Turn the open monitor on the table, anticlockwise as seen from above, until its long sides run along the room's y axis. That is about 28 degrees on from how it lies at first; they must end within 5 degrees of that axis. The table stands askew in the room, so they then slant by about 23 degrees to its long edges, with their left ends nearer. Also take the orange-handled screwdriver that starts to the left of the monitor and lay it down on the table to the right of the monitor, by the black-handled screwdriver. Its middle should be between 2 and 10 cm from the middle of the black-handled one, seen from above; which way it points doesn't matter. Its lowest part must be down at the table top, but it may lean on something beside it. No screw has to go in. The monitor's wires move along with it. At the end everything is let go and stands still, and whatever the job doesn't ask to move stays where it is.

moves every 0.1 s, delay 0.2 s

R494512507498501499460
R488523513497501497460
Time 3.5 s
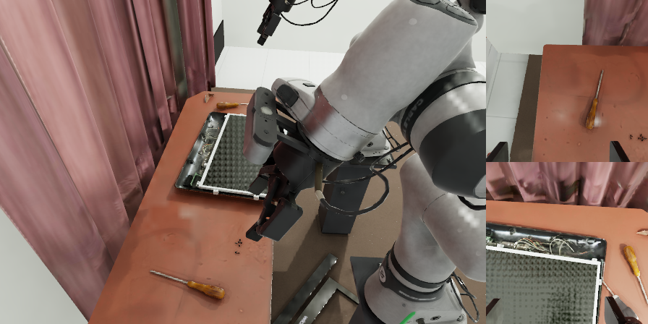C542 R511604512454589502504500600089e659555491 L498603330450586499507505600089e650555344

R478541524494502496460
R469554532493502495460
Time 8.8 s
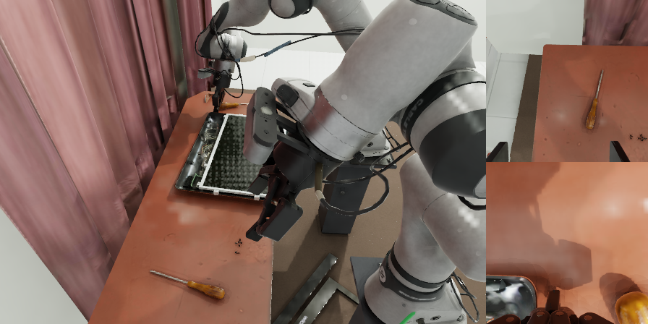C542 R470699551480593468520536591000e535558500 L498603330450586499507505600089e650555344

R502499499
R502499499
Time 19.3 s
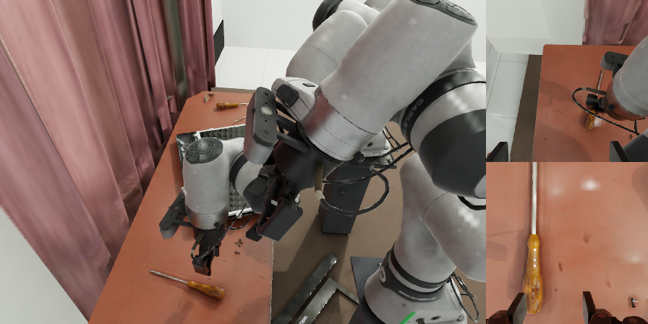C542 R478684357498600495531505595054e562568431 L498603330450586499507505600089e650555344

R500508484503500498500
R500507492503500498500
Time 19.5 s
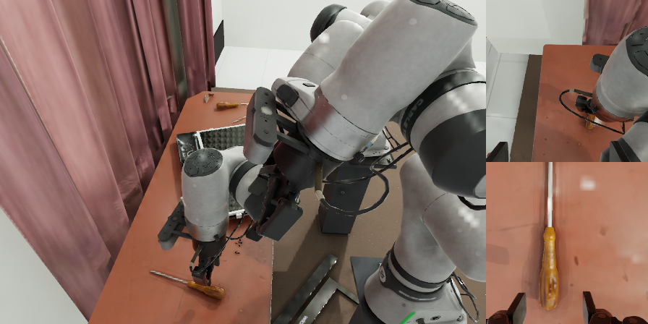C542 R478685352498600496532505595054e561572429 L498603330450586499507505600089e650555344

R500506497503500498500
R500505500503500498500
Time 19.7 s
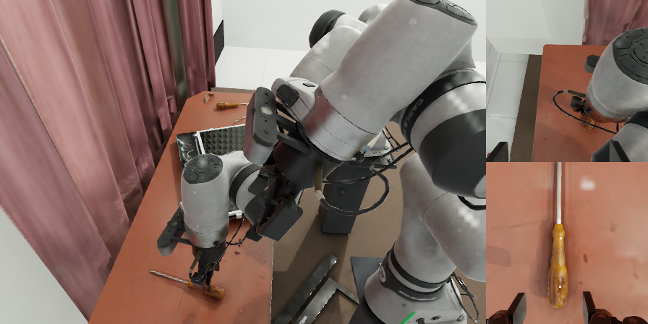C542 R478686349498600496532504594054e560575427 L498603330450586499507505600089e650555344

R500505501503499498500
R501504501502499498500
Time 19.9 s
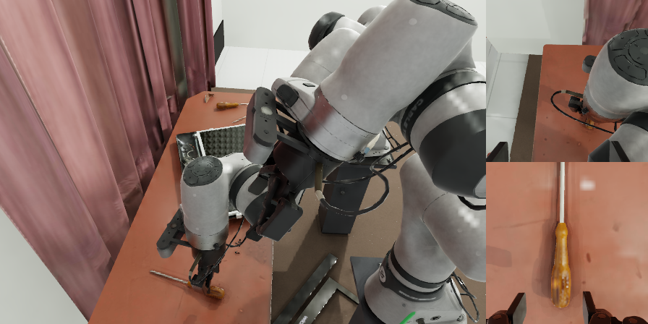C542 R478686348498600496533504594054e560576427 L498603330450586499507505600089e650555344

R500504500
R500503500
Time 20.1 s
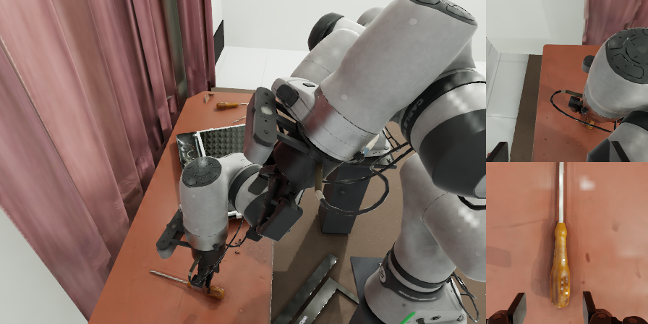C542 R478686348499600497533503594054e560576427 L498603330450586499507505600089e650555344

hold
hold
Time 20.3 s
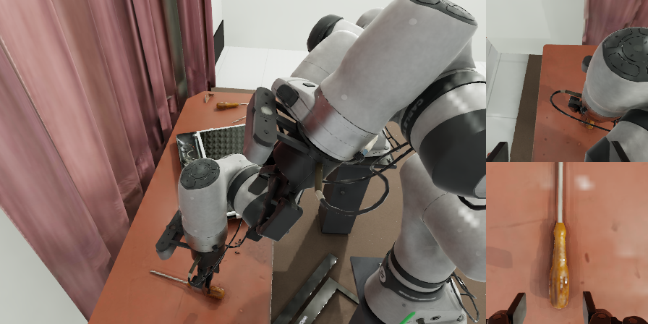C542 R478687348500600498532502595054e559577427 L498603330450586499507505600089e650555344

hold
hold
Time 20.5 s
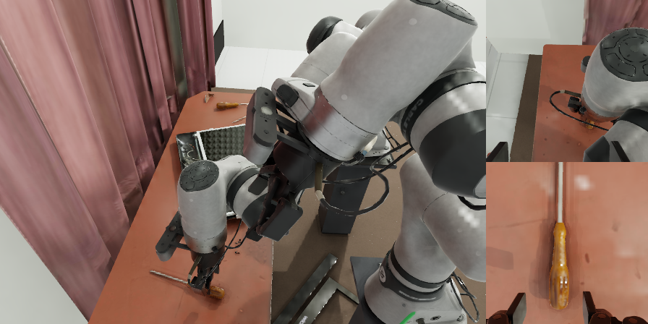C542 R478687348500600498532502595054e559578427 L498603330450586499507505600089e650555344

hold
hold
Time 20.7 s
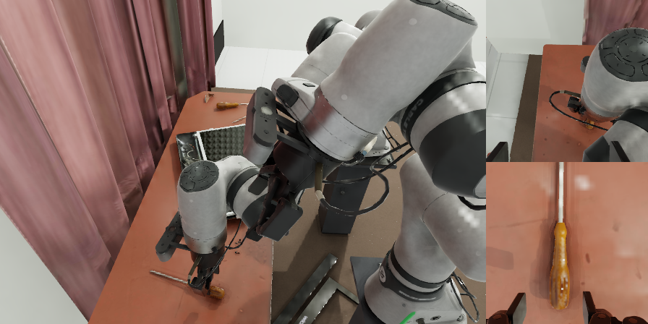C542 R478687348500600498532502595054e559578426 L498603330450586499507505600089e650555344

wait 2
R500509501
R499519501500501500500
R498528501
R497535500
R495533497
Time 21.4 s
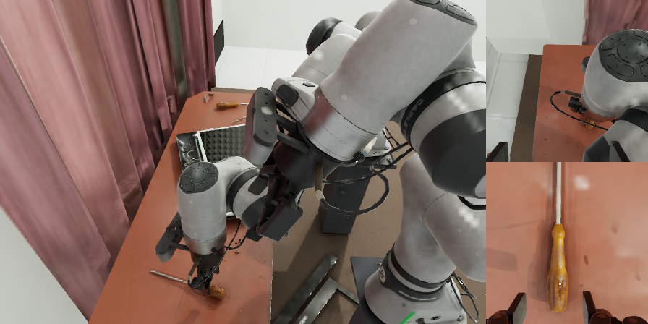C542 R478689349500600499532501595054e559579426 L498603330450586499507505600089e650555344

R495530494497501501500
R496522492496501500500
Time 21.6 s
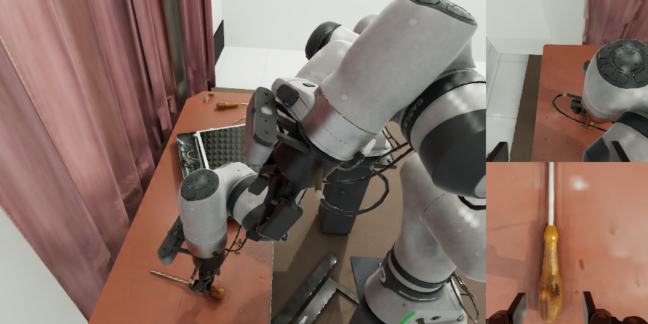C542 R478694350500600501532499595054e558581426 L498603330450586499507505600089e650555344

R497516491496501500500
R498509490496501500500
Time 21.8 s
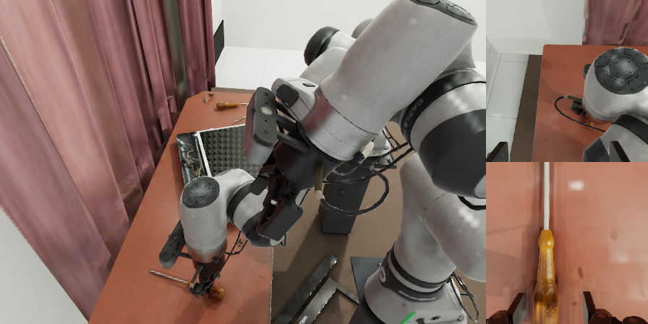C542 R478698351500600501532499595054e558584425 L498603330450586499507505600089e650555344

R498505490496501500500
R499503490496501500500
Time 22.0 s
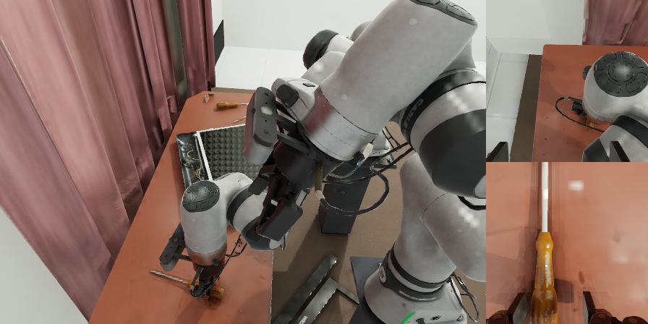C542 R477701351499600502532499595054e558585425 L498603330450586499507505600089e650555344

R499503491496501500500
R499503491496501500500
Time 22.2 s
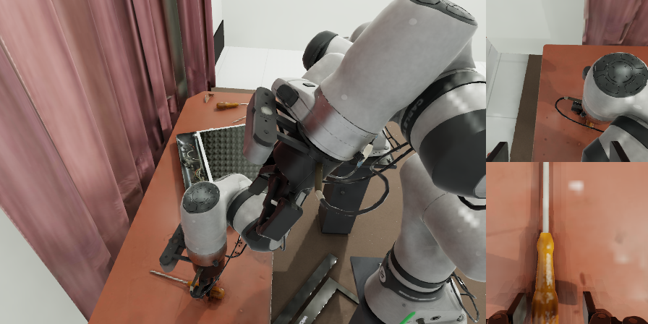C542 R477701351499600501532499595054e558586424 L498603330450586499507505600089e650555344

R500503492496501499500
R500503493497501499500
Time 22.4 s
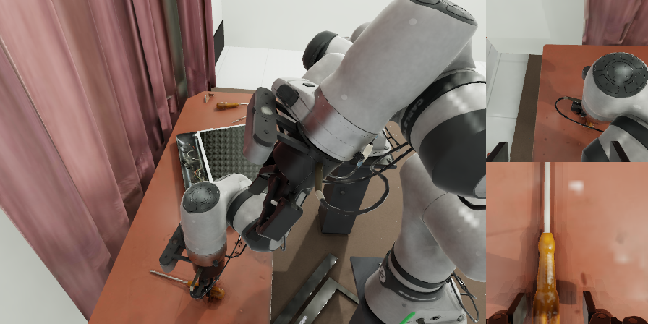C542 R477701351499600501532499595054e557586424 L498603330450586499507505600089e650555344

R499502496
R499501498
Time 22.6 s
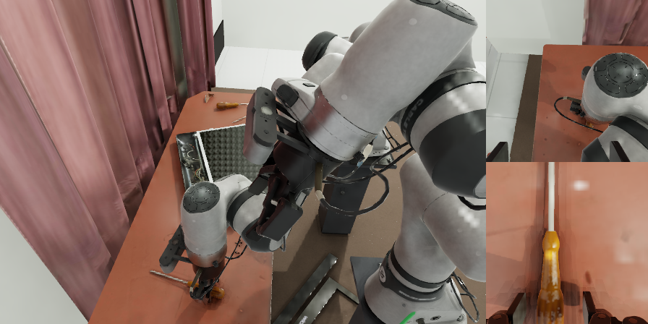C542 R477701350499600499533501594054e557586425 L498603330450586499507505600089e650555344

hold
hold
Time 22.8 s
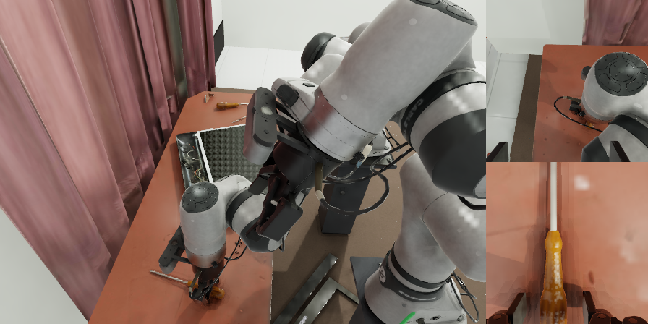C542 R477702349500600498533502594054e557586425 L498603330450586499507505600089e650555344

hold
hold
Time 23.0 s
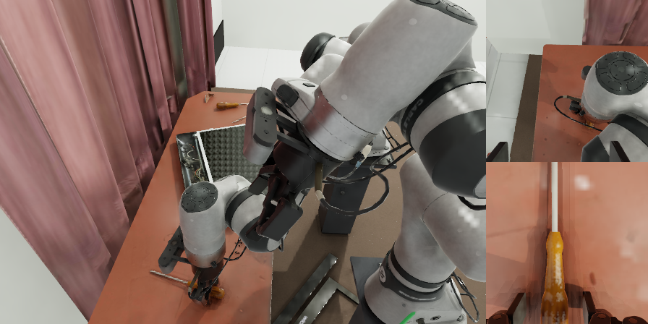C542 R477702349500600498533502594054e556586425 L498603330450586499507505600089e650555344

R501500500500500500460
R500500500500500500460
R500500501500500500460
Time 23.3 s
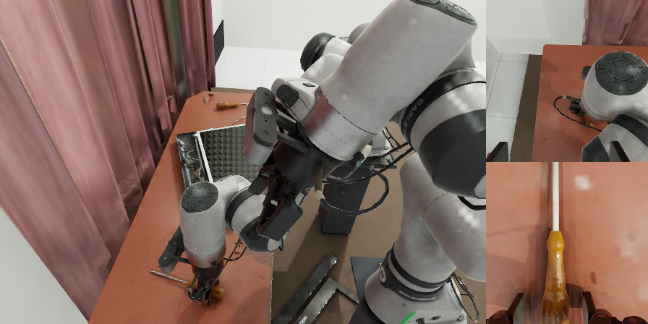C542 R477702349500600498533502594053e556586425 L498603330450586499507505600089e650555344

R500500501500500500460
R500500501500500500468
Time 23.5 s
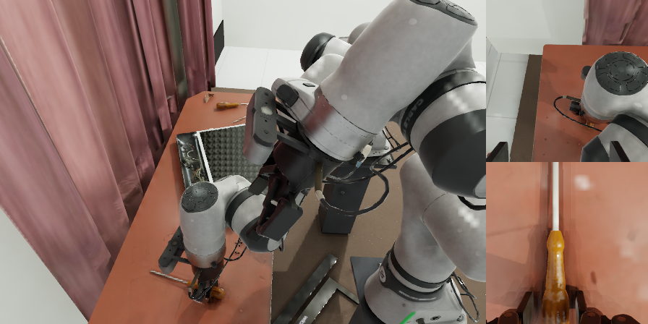C542 R477702349500600498533502594037e556586425 L498603330450586499507505600089e650555344

R500500501500500500476
R500500501500500500477
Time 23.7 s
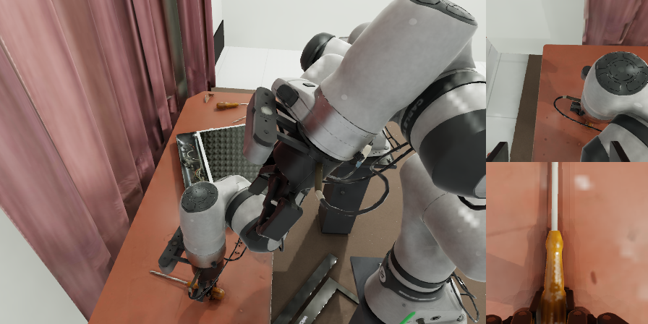C542 R477702349500600498533502594024e556586425 L498603330450586499507505600089e650555344

R500500501500500500477
hold
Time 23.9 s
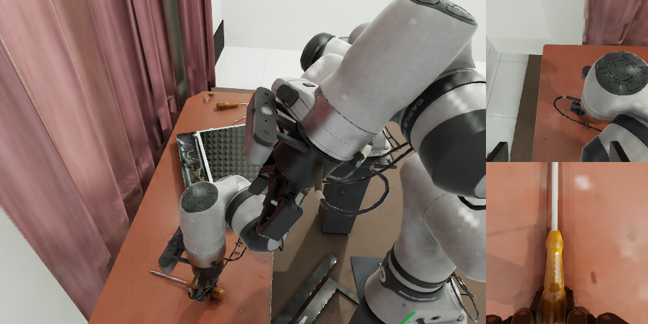C542 R477702349500600498533502594024e556586425 L498603330450586499507505600089e650555344

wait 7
R500484501
R500469501
R501447511
R504428522
R510431550
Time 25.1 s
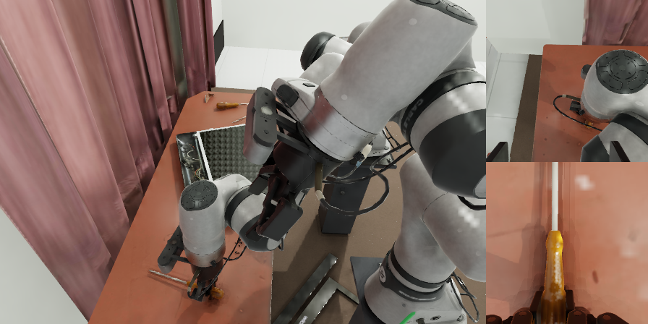C542 R476699348499600497534503594024e557585425 L498603330450586499507505600089e650555344

R516440574503499499490
R522460595504495499490
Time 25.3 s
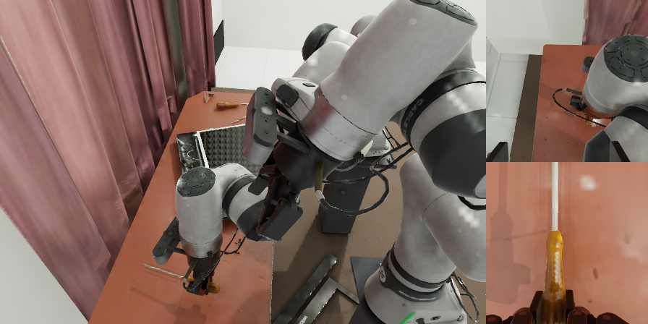C542 R474691349498600495534506594024e557579427 L498603330450586499507505600089e650555344

R526476604504492499490
R529486608503489499490
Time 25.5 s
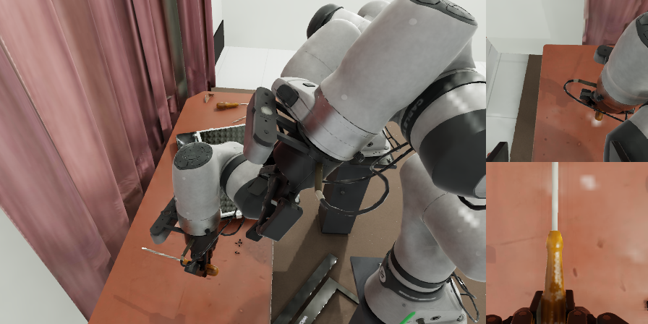C542 R474682357499600495534505594024e559570431 L498603330450586499507505600089e650555344

R530489607503487500490
R529487604502485500490
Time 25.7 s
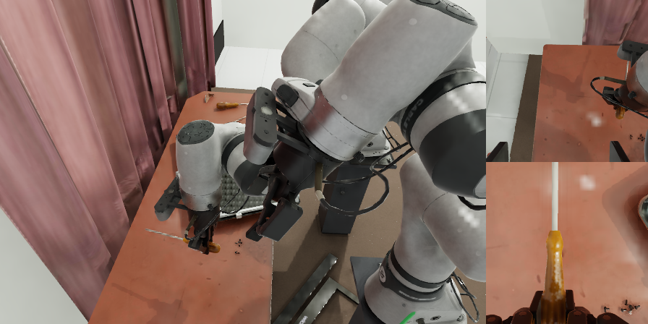C542 R475680371499600496530504595024e562560437 L498603330450586499507505600089e650555344

R527485602501483500490
R526484599500482500490
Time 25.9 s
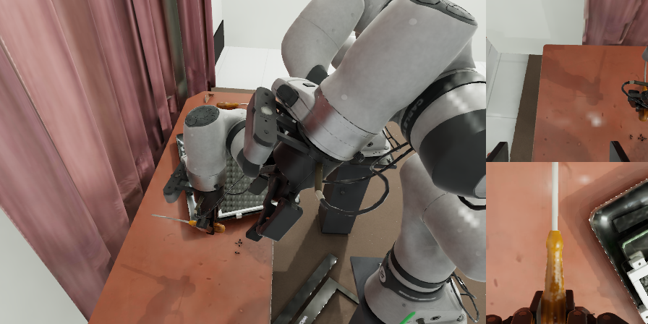C542 R477680383500600497526503596024e563555441 L498603330450586499507505600089e650555344

R524483598500481501490
R523484597500480501490
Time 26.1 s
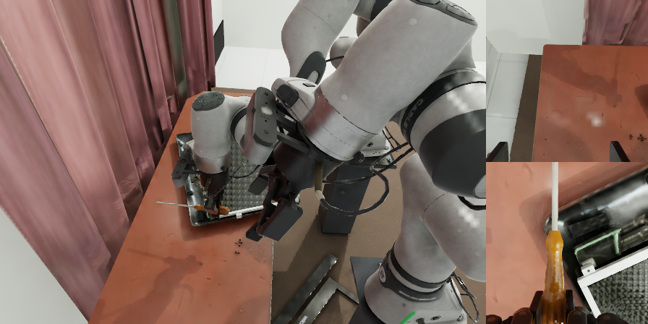C542 R480680401500600498517502599024e565547450 L498603330450586499507505600089e650555344

R522484595500479501490
R521485593500479501490
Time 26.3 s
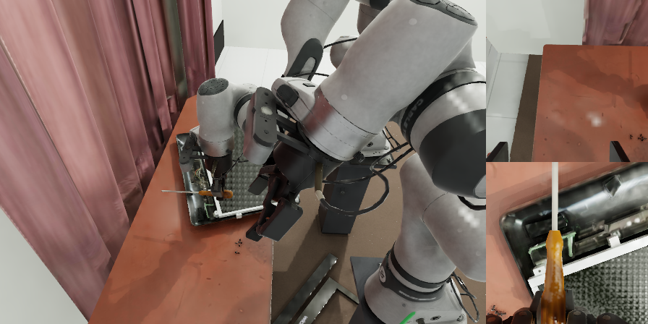C542 R482680416501600499508501600024e566542457 L498603330450586499507505600089e650555344

R519486592499478501490
R518487591499478501490
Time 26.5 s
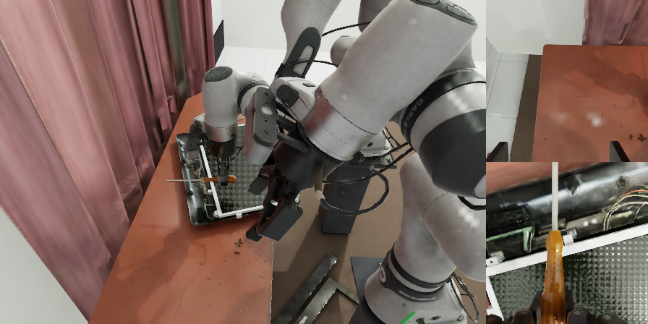C542 R485679431501600499498501600023e568538465 L498603330450586499507505600089e650555344

R517488590499477501490
R516488589499477502490
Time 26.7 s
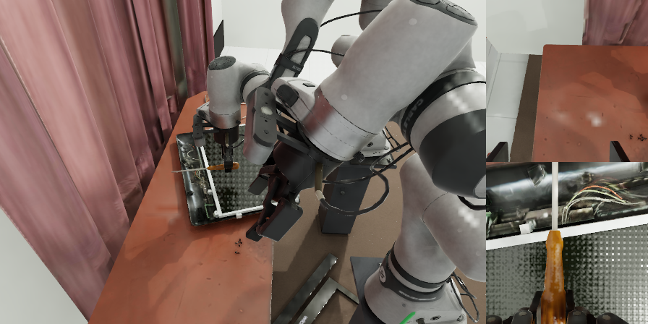C542 R487679445502600499488501599023e570535472 L498603330450586499507505600089e650555344

R514489588499477502490
R513490588499478502490
